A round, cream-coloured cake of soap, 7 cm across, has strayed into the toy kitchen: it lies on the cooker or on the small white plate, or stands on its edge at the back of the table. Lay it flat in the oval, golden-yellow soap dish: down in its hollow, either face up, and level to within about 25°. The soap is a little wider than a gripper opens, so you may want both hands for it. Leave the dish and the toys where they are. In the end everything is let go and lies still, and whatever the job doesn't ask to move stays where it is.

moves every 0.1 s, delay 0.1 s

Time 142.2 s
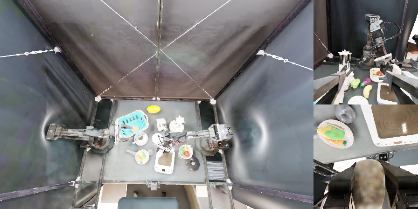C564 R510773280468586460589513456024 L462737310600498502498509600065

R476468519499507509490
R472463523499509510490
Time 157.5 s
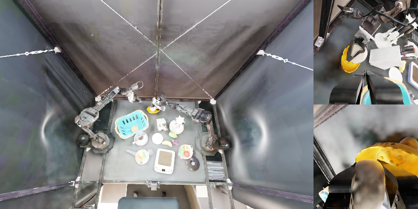C564 R494798386439579511573561471024 L473756383578561487475550583000

R500502499500500499505
hold
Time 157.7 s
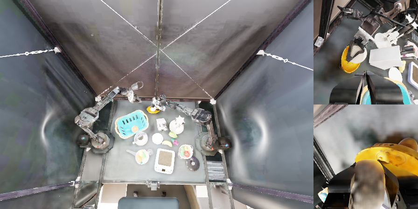C564 R495798386440579511574561471031 L473756383578561487475550583000

hold
R499499498
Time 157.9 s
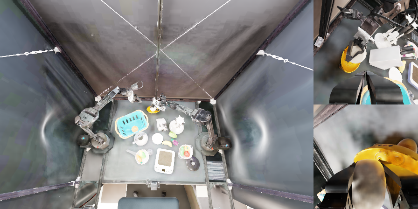C564 R495798386440579511574561471029 L473756383578561487475550583000

hold
hold
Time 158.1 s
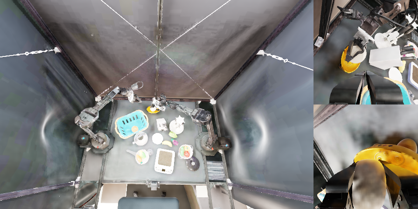C564 R495798386440579511574561471029 L473756383578561487475550583000

hold
hold
hold
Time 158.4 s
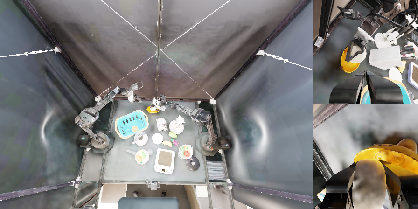C564 R495798386440579512574560470029 L473756383578561487475550583000

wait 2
R499499499500499500506
R499499499500499500506
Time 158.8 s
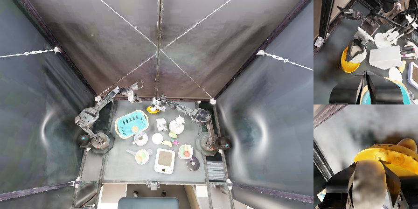C564 R495798386440579511574560470031 L473756383578561487475550583000

hold
R499498500
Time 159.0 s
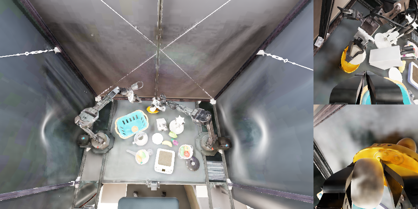C564 R495799386440579511574560470035 L473756383578561487475550583000

R499498501
R498498500
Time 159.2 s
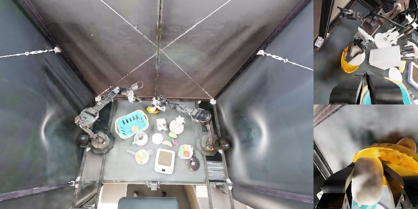C564 R495799386440579511574560470035 L473756383578561487475550583000

R499498501
R499498501
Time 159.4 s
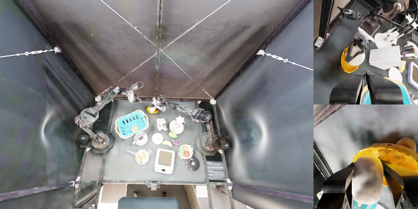C564 R495799386440579511574560470035 L473756383578561487475550583000

R499498501
R499498501
R499498501
R498498500501500501505
R499498501500500501505
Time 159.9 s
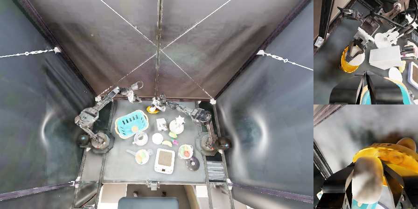C564 R495799386440579511574560470037 L473756383578561487475550583000

hold
hold
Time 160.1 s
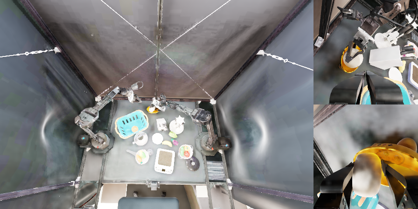C564 R495798386440579511574560470039 L473756383578561487475550583000

hold
hold
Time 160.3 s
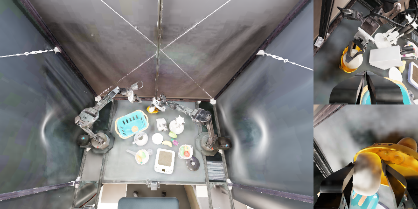C564 R495798386440579511574560470039 L473756383578561487475550583000

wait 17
R500499499502498501500
R500498500502496503500
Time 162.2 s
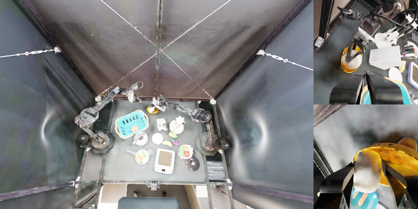C564 R494798386439579511574561471039 L473756383578561487475550583000

R501499499502495505505
R504499499502495506505
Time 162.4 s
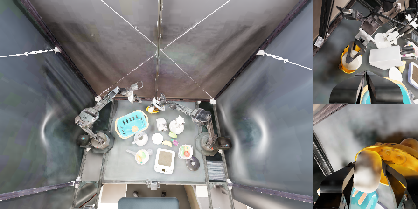C564 R493797386436576510573564477041 L473756383578561487475550583000

R504498499502495506500
R504497498501495506500
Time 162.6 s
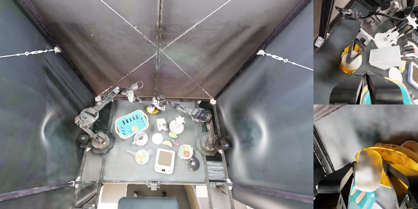C564 R493798386433574509572567482044 L473756383578561487475550583000

R505495498500496505500
R506494498500497504500
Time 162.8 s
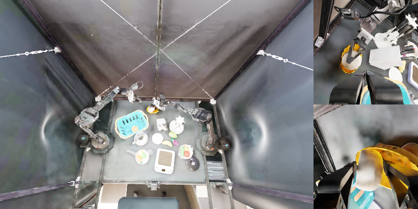C564 R494797386430571507570570485044 L473756383578561487475550583000

R508492497499499503506
R509490497499500502506
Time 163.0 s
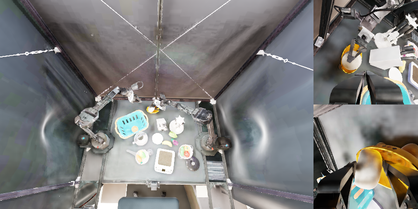C564 R494796386429570507569571486046 L473756383578561487475550583000

R510489496499500500509
R512490496499500500506
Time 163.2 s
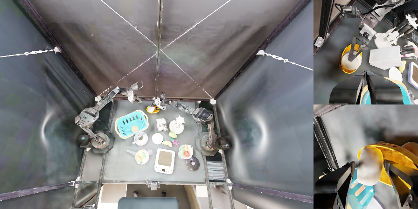C564 R495794386428569507568572486052 L473756383578561487475550583000

R514489496499500500506
R515488497
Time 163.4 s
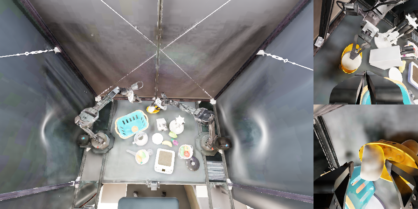C564 R497792385428569507568572486056 L473756383578561487475550583000

R519481497
R521476495
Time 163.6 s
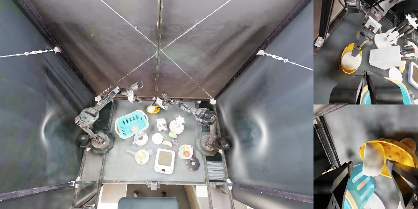C564 R499789385428569507568572486058 L473756383578561487475550583000

R520470495
R519468495
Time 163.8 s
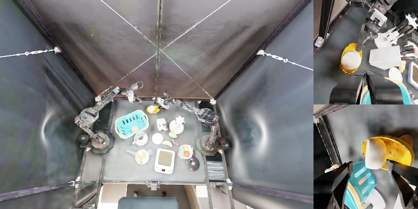C564 R502784385428569507567573486058 L473756383578561487475550583000

R513480495
R508493497
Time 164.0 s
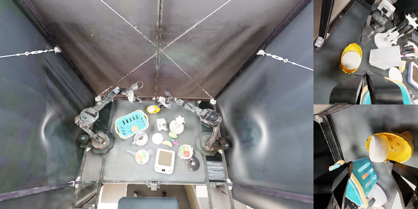C564 R504778385427568507567573486058 L473756383578561487475550583000

R504502496
R504504497
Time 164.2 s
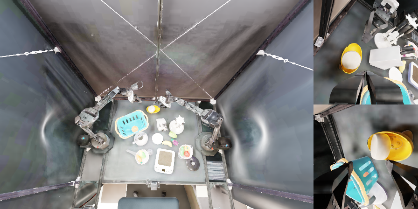C564 R504778385428569507567573487058 L473756383578561487475550583000

R503503496
R503503497
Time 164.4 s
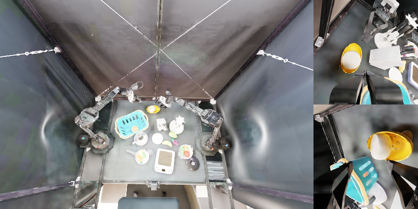C564 R504778385428569507567573487058 L473756383578561487475550583000

R504503497
R503503497
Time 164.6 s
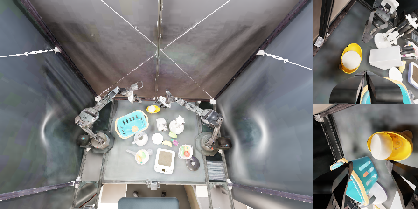C564 R504778385428569507568573487058 L473756383578561487475550583000

R504503497
R504503497
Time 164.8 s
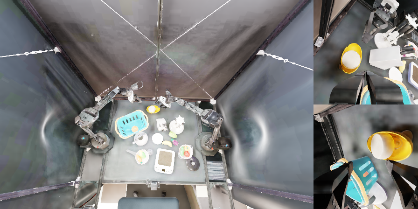C564 R504778385428569507568572487058 L473756383578561487475550583000

R504503497
R503502498
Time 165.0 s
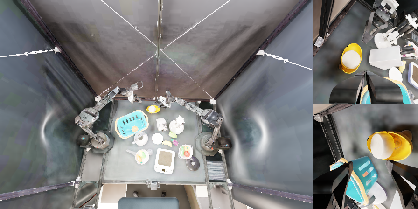C564 R505778385428569507568572486058 L473756383578561487475550583000

R503502498
R503502498
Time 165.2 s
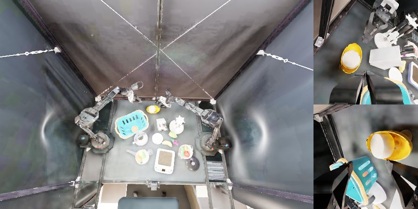C564 R505778384428569507568572486058 L473756383578561487475550583000

R503502499
R503502499
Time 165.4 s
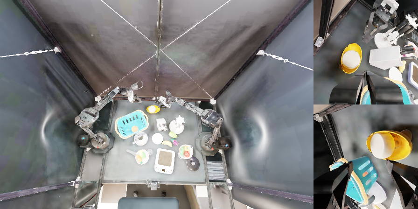C564 R505778384428569507568572486058 L473756383578561487475550583000

R503502499
R502502498
R502501498
R502501499
R502501499
R502501498
R502502498
R502501499
R502501500
R502501499
hold
R502502498
R502502498
R502501499
R502501499
R502501499
R502502498
R501501499
R502501499
done
